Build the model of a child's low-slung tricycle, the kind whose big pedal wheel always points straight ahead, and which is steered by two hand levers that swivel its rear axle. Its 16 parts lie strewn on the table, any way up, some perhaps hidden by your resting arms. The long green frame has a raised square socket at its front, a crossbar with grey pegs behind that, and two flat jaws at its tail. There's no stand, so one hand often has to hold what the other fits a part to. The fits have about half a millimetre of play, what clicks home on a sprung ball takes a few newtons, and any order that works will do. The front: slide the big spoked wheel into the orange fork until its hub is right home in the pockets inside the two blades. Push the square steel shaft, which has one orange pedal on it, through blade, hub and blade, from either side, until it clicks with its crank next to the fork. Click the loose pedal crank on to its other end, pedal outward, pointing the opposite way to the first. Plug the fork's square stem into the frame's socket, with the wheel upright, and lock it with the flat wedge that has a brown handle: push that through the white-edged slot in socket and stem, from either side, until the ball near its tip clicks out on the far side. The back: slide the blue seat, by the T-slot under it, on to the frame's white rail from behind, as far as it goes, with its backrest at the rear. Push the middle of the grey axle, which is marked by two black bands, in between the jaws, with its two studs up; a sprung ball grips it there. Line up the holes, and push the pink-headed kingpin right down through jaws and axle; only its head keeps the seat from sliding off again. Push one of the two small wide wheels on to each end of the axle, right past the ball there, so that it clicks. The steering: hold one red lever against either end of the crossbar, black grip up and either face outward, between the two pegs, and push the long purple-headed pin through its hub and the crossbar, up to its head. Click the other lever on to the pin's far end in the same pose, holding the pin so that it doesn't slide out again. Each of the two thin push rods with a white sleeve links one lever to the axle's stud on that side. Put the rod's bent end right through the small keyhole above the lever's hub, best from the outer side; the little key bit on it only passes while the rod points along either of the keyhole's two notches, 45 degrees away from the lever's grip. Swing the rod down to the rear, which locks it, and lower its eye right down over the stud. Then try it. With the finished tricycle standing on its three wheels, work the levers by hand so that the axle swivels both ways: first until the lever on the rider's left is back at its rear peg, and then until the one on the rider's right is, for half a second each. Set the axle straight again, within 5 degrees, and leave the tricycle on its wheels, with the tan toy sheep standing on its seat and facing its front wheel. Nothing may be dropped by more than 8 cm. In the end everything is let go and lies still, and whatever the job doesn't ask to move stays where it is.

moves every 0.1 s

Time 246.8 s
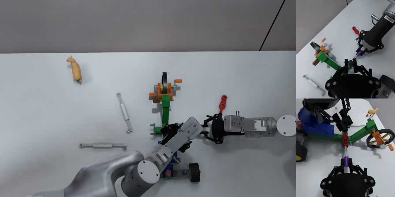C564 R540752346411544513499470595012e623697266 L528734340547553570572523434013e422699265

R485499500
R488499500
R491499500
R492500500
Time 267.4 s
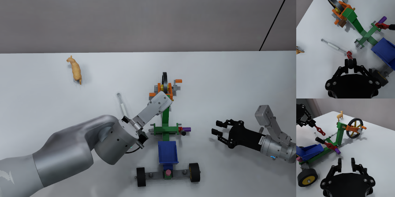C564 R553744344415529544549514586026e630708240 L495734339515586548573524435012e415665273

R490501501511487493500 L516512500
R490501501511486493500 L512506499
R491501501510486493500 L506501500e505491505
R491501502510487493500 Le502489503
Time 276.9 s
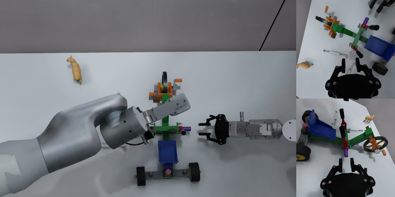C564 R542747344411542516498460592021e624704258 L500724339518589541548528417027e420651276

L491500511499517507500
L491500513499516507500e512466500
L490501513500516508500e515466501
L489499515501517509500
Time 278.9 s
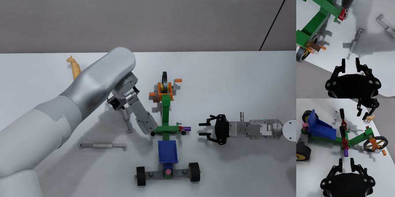C564 R542747344411542516498460592021e624704258 L485740362502598518420512442027e444645288

L493518510499515507500e510521507
L495513506499510505500e503518504
Re502496502 L498512503499507502500
Re502496502 L498511504500508503500
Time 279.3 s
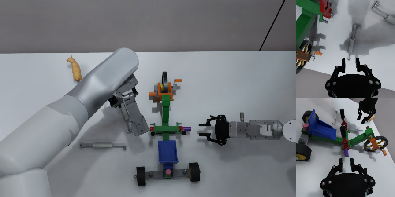C564 R542747344411542516498461592021e625703258 L483745365498598517411506455027e447650290

L497510504500507503500
L497509503499506503500
L497507503499505503500
L497507503500505503500
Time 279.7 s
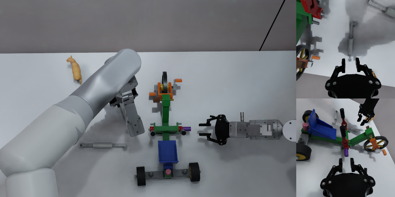C564 R542747344411542516498460592021e625703259 L482749366496598517407502463027e450653291

L497507503500505502500e500510501
L497507502500504502500e500511501
L499505500
L498502500
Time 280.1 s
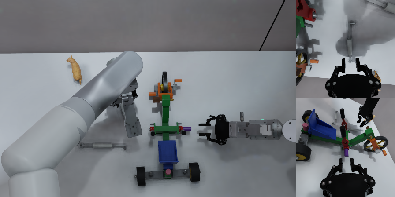C564 R542747344411542516498460592021e625703259 L481751367494598517405500467027e450656292

hold
hold
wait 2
L499509501
L498517502500500499500
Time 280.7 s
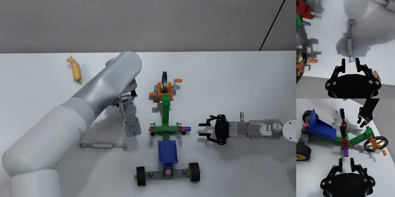C564 R542747344411542516498460592021e625703259 L481752368495598518406501467027e451657292

L499523501
L498524501
L499519501
L500513500
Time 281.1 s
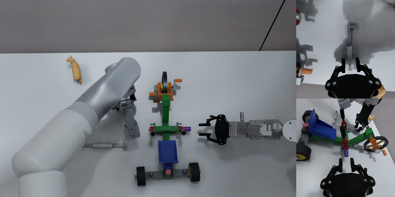C564 R542747344411542516498460592021e625703259 L480760369495598518406501467027e453662292

L500507501500500499478
L500504500500500499478
L499502500500500500483
L499501500500500501490
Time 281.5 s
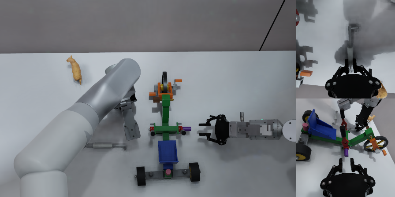C564 R542747344411542516498460592021e625703259 L480761369497598518405503467011e453663292

L499501500500500501490
L499501499500500500490
hold
L499497499
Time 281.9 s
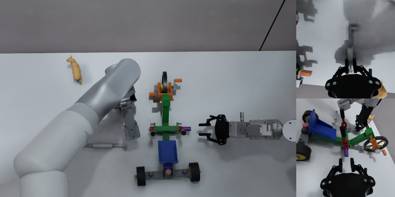C564 R542747344411542516498460592021e625703259 L480761369496598518405502468011e453663292

L500492500
L499484501
L499478502
L500480502
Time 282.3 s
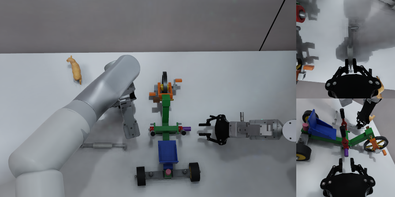C564 R542747344411542516498460592021e625703259 L480756368496598517405502467011e452660292

L500484502
L500491501
L500495501
L500497501
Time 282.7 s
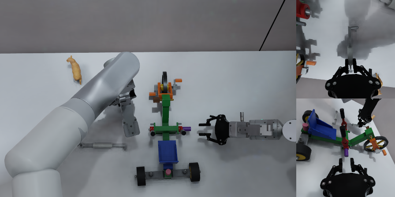C564 R542747344411542516498460592021e625703259 L480754368496598517405502468011e451658292

L500498501
L500498501
L500498501
L500498501
hold
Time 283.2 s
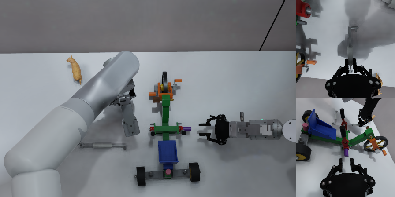C564 R542747344411542516498460592021e625703259 L480753369496598518405502467011e450657292

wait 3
R497493500500500500506 L502498499502503500490
R494486500500500501506 L503497498504505499490
R489474500501500504500 L504494496506508498490
R486468500501500505500 L504493494508510497490
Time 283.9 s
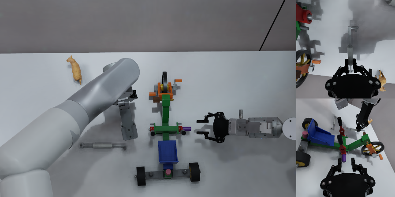C564 R539740344409539517500460592026e626702259 L482752368501597525403507477011e445654290

R488473500501500503500 L503494494507509498490
R485474499501500504500 L503494494506509498490
R481472498501499506500 L505493494507510497490
R481474498501499506500 L503494494507509498490e478498491
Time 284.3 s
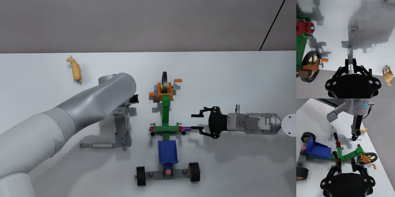C564 R534729343407533517502460591026e626702259 L484749366508593535401511491011e437650287

R474478496501499508500 L504493493508509498490e476500490
R466481493501499510500 L508493492508511496490
R473488493500499508500 L505495493506509497490
R474497495500499506500 L504493494507509497490
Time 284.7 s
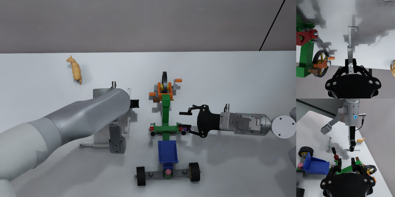C564 R524723342404523517507459591026e623704259 L487746364517588543401516507011e429649283

R470503497501499506500 L506492492510513496490
R474505496500499504500 L507491490510514496490
R484505498 L506492490510513496490
R492502500 L507491491511514496490e478507485
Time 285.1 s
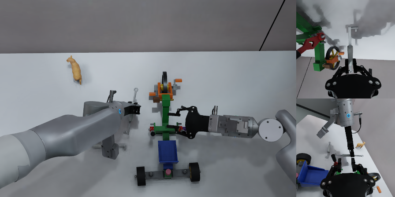C564 R517724342403518517508458591026e619707260 L490742361532579552406518530011e421649278

R495501499 L506492490510514496490e478509484
R497500499 L507492490510513496490
R497500499 L507492490510514496490
R497500499 L507493489510514496490
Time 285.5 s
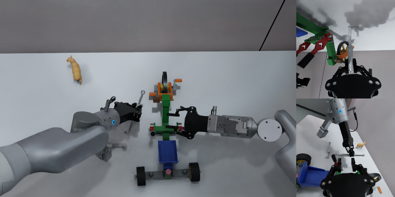C564 R516724342403518517508459591026e619707261 L494737357548568555416516552011e414652272

R497500499 L506492491511513496490
L507492490510514496490e487511488
L506493489510514497490e488513488
L506493490510513496490
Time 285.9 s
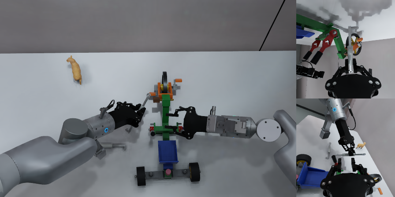C564 R516724341403518517508459591026e618707261 L498733354563556554430510571011e410655268

L507493490510514496490
L506493491510514496490
L505494491510513496490
L505494491510513497490
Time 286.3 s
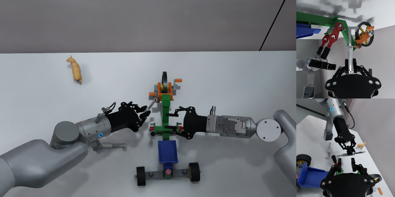C564 R516724341403518517508459591026e618707261 L501728350577543547447501585011e408657266

L506495490510513497490
L506494491511514496490e499512500
L506494491511514496490e501512501
L506494492510513496490
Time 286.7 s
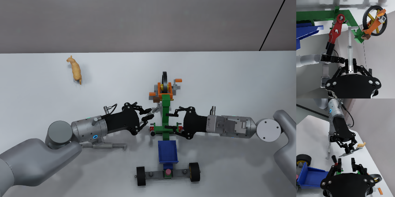C564 R516724341403518517508459591026e618707261 L504724346588531536465489593011e408660266

L507494491510514497490
L509493491511514497490
L509493491511514497490
L509494490510514497490
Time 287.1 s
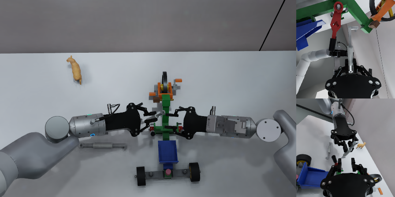C564 R516724341403518517508459591026e618707261 L507720342595522522484474595011e411663269

L508495492509512497490
L505497495506508498490
L505498495505507499490
L505497495505508499490
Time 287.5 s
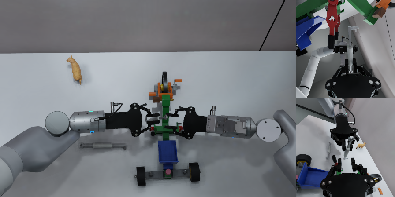C564 R516724341403518517508459591026e618707261 L509718340598517513494466594011e413664272

L506497495505508498490
L505498496505507498490
L505499495505506499490
L505498496505506499490
